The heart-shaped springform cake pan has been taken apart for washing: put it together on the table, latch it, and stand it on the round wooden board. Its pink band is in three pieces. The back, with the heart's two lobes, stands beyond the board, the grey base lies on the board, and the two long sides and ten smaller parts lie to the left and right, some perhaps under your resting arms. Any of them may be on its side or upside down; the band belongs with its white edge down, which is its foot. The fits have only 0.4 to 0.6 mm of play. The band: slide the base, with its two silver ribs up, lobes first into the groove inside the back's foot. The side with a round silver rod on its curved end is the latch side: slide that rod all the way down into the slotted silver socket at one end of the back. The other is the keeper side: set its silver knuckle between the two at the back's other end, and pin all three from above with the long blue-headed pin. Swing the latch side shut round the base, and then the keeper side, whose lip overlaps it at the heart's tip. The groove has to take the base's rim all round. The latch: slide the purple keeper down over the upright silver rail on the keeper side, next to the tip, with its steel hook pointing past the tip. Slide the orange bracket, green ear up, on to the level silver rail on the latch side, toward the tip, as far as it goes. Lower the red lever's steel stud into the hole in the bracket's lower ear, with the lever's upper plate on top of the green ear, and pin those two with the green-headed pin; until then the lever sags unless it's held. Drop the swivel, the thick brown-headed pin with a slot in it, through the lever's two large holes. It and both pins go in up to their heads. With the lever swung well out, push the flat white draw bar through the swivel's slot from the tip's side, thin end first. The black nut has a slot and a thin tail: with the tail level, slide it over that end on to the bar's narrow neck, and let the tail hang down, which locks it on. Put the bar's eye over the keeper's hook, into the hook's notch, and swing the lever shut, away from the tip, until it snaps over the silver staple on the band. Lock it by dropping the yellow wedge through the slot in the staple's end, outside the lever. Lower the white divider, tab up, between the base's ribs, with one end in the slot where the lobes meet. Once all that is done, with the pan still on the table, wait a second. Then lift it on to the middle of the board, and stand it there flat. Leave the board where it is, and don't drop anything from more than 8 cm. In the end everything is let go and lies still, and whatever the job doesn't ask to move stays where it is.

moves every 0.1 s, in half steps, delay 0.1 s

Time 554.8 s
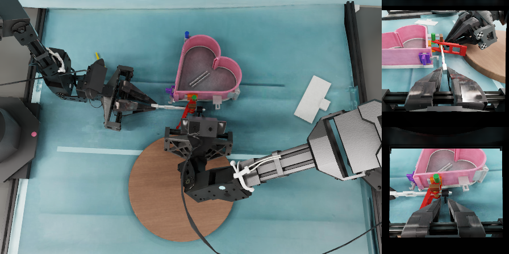C574 R508695313505549587600500494013 L483694318598515485484503401008

hold
hold
hold
hold
hold
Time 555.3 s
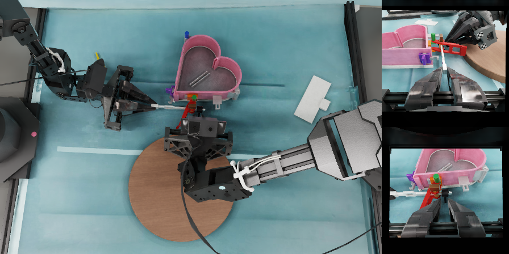C574 R508695313505549587600500494013 L483694318598515485484503401008

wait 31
R500492487
R498486474
R497478463
R493474454
R489470465493500504500
R486468480487504506500
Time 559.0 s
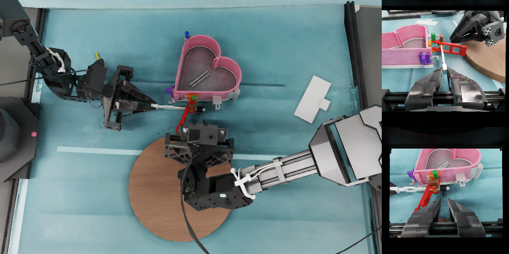C574 R509693307507549587600499493013 L483694318598515485484503401008

R482462491478508509500
R478460496472512512500
R474458497466514513507
R471460496464516513507
R470464493462516514500
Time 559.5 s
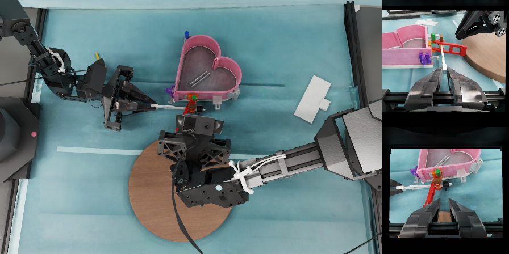C574 R506689305511563577599500486017 L483694318598515485484503401008

R469468491460516513500
R469474491460516513500
R469478491461516515500
R470486493462516514500
R470490493465512515500
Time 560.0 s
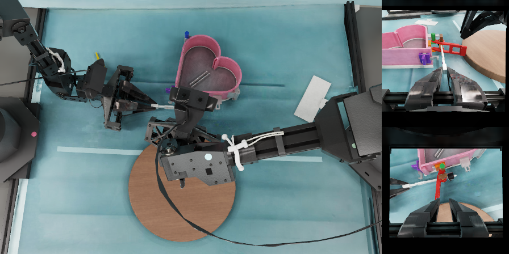C574 R500687303514585551596500473019 L483694318598515485484503401008

R475490495474508511500
R477492494479508511500
R479498493480508510500
R482502496484506508500
R483504497486504507500
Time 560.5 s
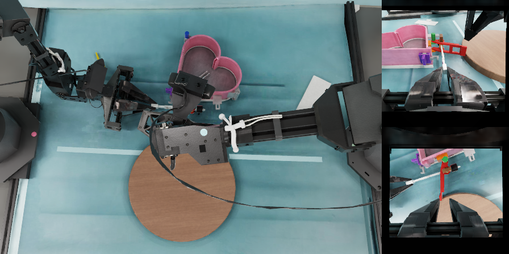C574 R497686302513592537594501466019 L483694318598515485484503401008

R484508499487504504500
R486506498491502504500
R491506500495502503500
R491504500
R491502500
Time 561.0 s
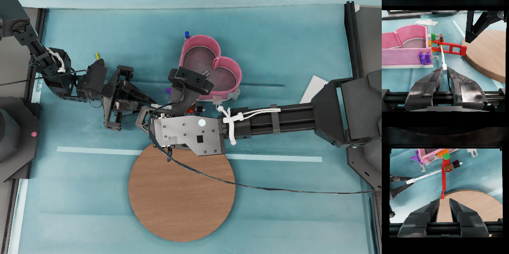C574 R496687302512594531593500464019 L483694318598515485484503401008

R494502501
R494502501
R494502501
R496502502
hold
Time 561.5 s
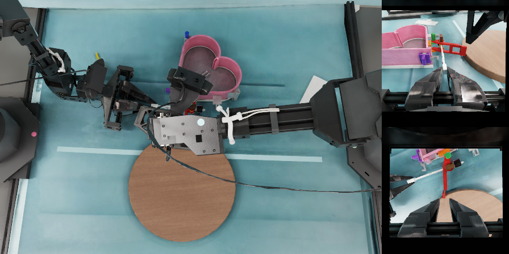C574 R495687302511595530593500464019 L483694318598515485484503401008

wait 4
R501510502
R503516505
R505524506
R508520507
R510518506
R510518506
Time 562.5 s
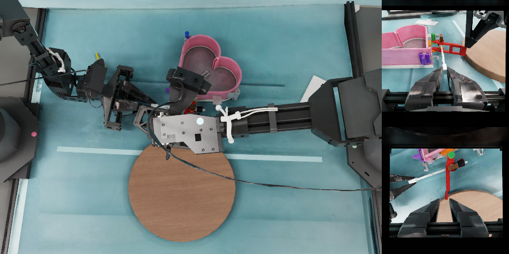C574 R494689303509595530593502464019 L483694318598515485484503401008

R510520506
R512520505
R513522507
R513522507
R510516506
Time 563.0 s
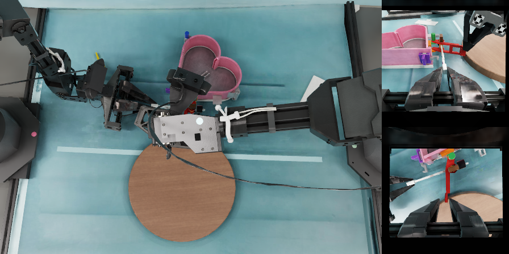C574 R494692303509595530594502465019 L483694318598515485484503401008

R510510502
R510510502
R510508502
R510508502
R507506501
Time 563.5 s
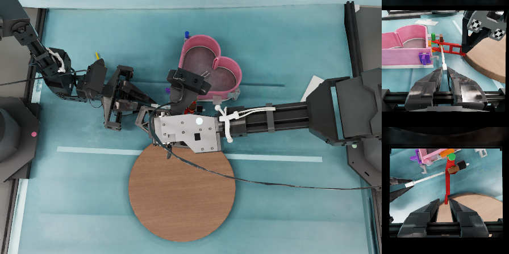C574 R495693304510595530594501465019 L483694318598515485484503401008

R504502500
hold
hold
hold
hold
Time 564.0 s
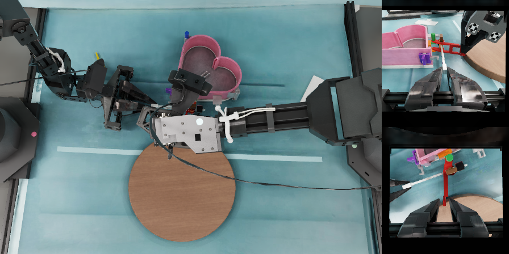C574 R496694304511595530593500464019 L483694318598515485484503401008

R500500500500500500489
R500500500500498500489
R500500500500498500494
hold
hold
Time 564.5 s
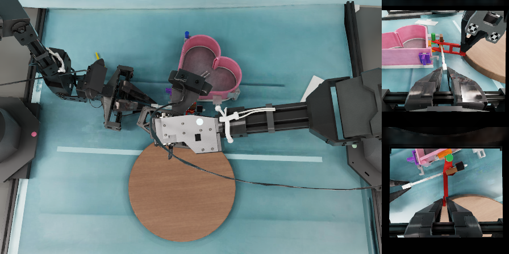C574 R496694304511595530593501464007 L483694318598515485484503401008

hold
hold
R500498500500500500494
R498498501500500500494
R497498499500500500495
hold
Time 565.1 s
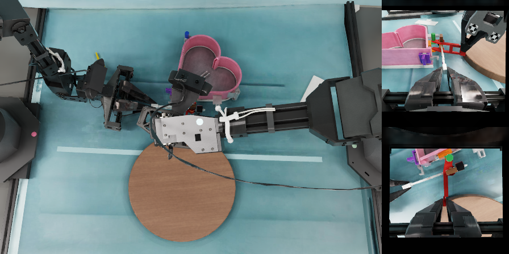C574 R496694304511595530593500464005 L483694318598515485484503401008

hold
hold
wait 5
L499500503500502500493
L500500504500504500493
L500500504501506502493
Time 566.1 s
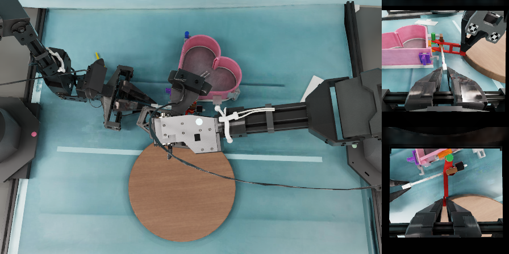C574 R496694304511595530593500464005 L483694318598515484483503402008

L503500505501508502493
L503500505499508503493
L503500505498508501493
L501500506501506502494
L501500506501506502493
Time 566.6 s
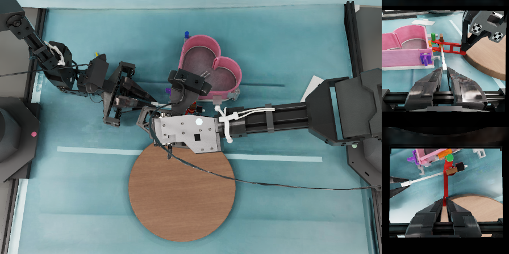C574 R495694304511595530593500464005 L483693319596516479478503403008

L502498508500508500493
L504500507500508500493
L504500507501508502493
L504500507500508500493
L503498505
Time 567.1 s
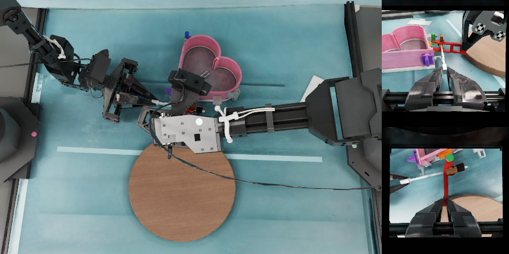C574 R495694304511595530593500464005 L483693321595516473472502404008

hold
hold
hold
hold
hold
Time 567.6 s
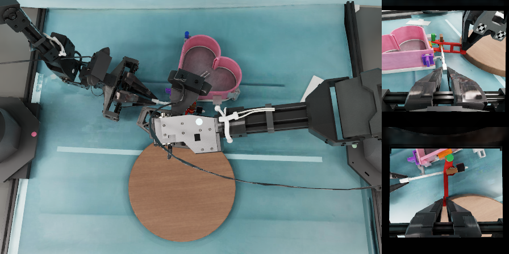C574 R495694304511595530593500464005 L483693321595516472471502404008

L502500504500502500493
L502500504
L499500503500504500493
L500500504500504500493
L502500504500506500493
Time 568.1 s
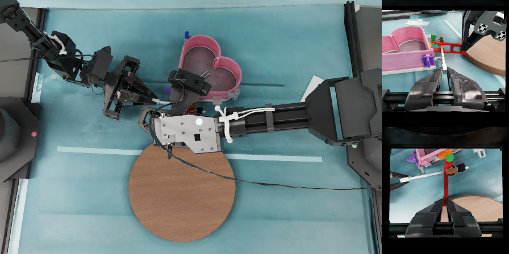C574 R495694304511595530593500464005 L484693321594516470469503405008

L500502504
L502502504498504501493
L502502504498504501493
L500502504500504500493
L499502503500504500493
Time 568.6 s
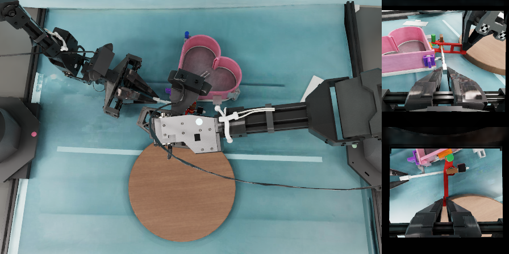C574 R495694304511595530593500464005 L484693322593516467466502406008

L500502504500504500493
L499502503498504501493
L500502504501506502493
L500502504
L501500502500504500493
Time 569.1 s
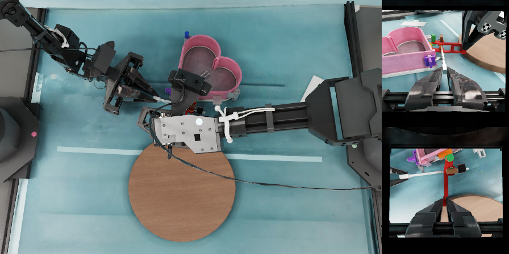C574 R495694304511595530593500464005 L484693322592516464463502407008

L499500503498504501493
L499500503498506501493
L499502503
L499502503500504500493
L500502504500504500493
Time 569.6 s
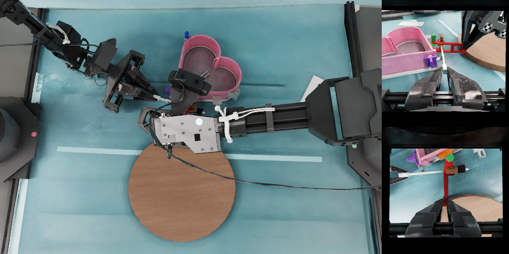C574 R495694304511595530593500464005 L484693323591516461460502408008

hold
L501502502500506500493
L499500503
L499500503498506501493
L499500503
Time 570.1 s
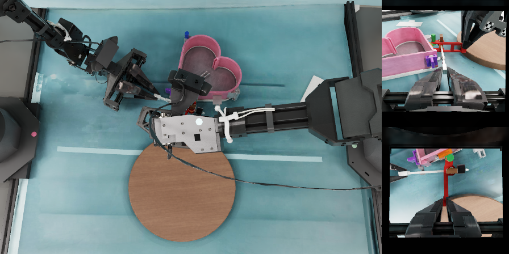C574 R495694304511595530593500464005 L484693324589517458457501410008

hold
hold
L504502498
L505502497
L509500496
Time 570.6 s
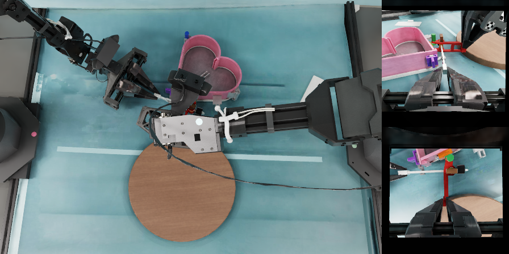C574 R495694304511595530593500464005 L484693324589517457456501410008

L511500495
L508500494
L506502495
L504502496
L504500496
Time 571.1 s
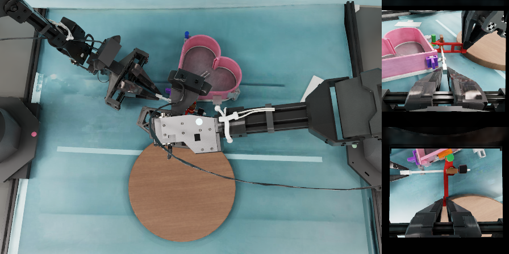C574 R495694304511595530593500464005 L485693324589516457456501410008

L504500496
L503500496
hold
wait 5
L499500498500502500514
L500500500502502499509
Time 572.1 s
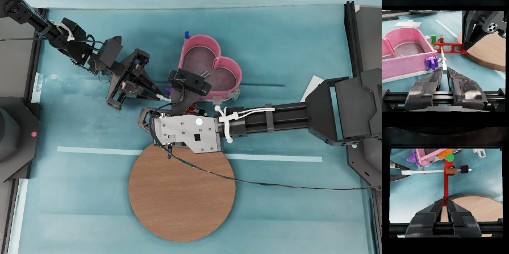C574 R495694304511595530593500464005 L486693323589517457456501410009

L501500502502500499505
L499500507
L499500507
L498500505
L500500504
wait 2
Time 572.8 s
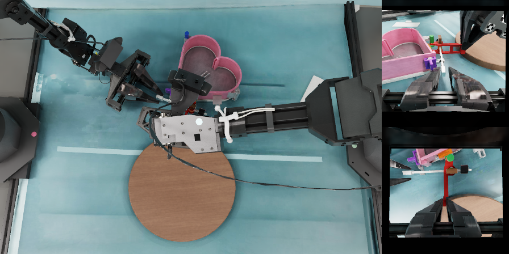C574 R495694304511595530593500464005 L486693323588517456455501411016

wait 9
L486498507
L473496513
L464492518
L459490516
L467484514504496500500
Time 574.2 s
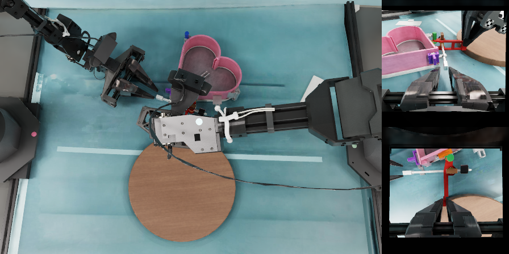C574 R495694304511595530593500464005 L482693326588517457456501410016

L476480514512492501500
L480476514514488502500
L482478518516486501500
L481474525524482504500
L477470530531480504500
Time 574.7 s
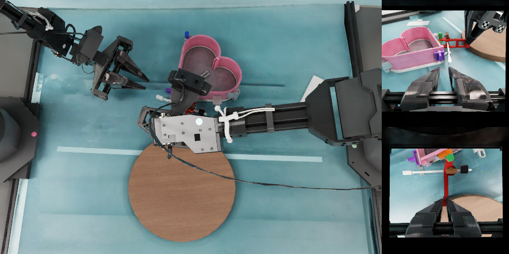C574 R495694304511595530593500464005 L477689331592521466463511408016

L475470530537478506500
L474470533537476506500
L476472532538478508500
L475474530538480508500
L477476530537480511500
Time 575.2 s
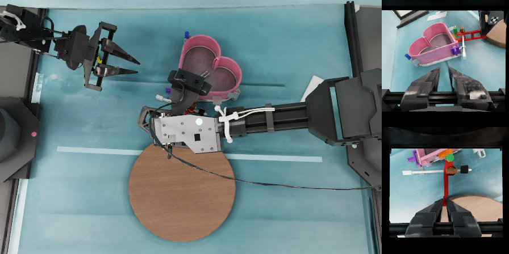C574 R495694304511595530593500464005 L472681339594532491478540411016

L478476531537478511500
L479478529538480513500
L480478528536482513500
L483478524535484516500
L485478523535484516500
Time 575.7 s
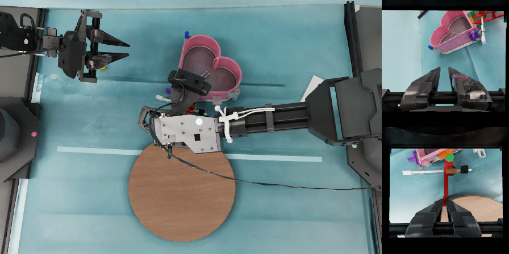C574 R495694304511595530593500464005 L467675347590540517486565425016

L485480523534484519500
L486480525533484521500
L487480524530484523500
L488480526529484526500
L494478528524486530500
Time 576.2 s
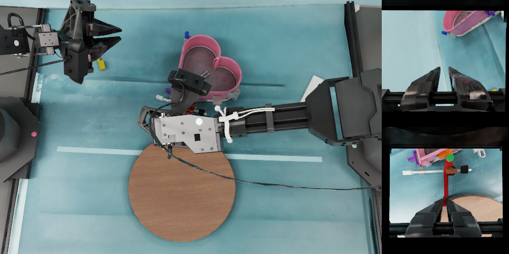C574 R495694304511595530593500464005 L462670354579546540480581445016

L497474530522486531500
L503476528516490537500
L505478524510490538500
L512482519503494541500
L514484515499498543500
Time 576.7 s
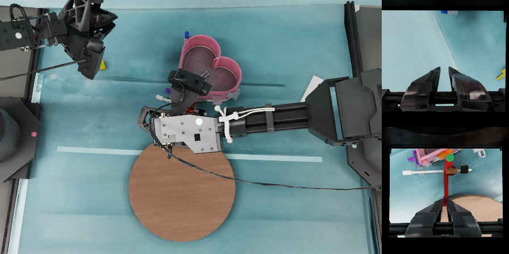C574 R495694304511595530593500464005 L461666361559560553459580455016

L521492507487500540500
L526496503481502538500
L528500497475504535500
L530502494472508534500
L533502490470512530500
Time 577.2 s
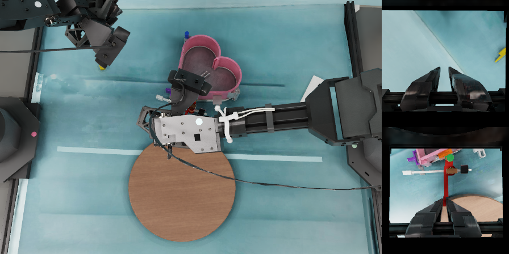C574 R495694304511595530593500464005 L463666362539580545438559449016

L536504487470514529500
L537506484468516525500
L537508484467518523500
L537508484465520520500
L537508484463520516500
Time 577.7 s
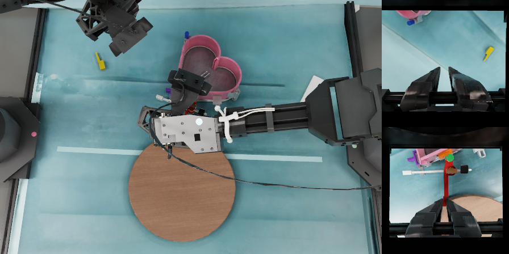C574 R495694304511595530593500464005 L469669359522596516419528449016

L535508485464522513500
L534510483463522512500
L534510483464524509500
L535510480464524509500
L535510480463524507500
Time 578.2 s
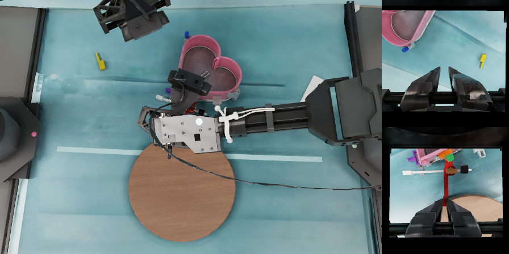C574 R495694304511595530593500464005 L476674355512598486408506461016

L536510478464526504500
L536508478464528500500
L538508477463528498500
L538510477465528497500
L538512474465528497500
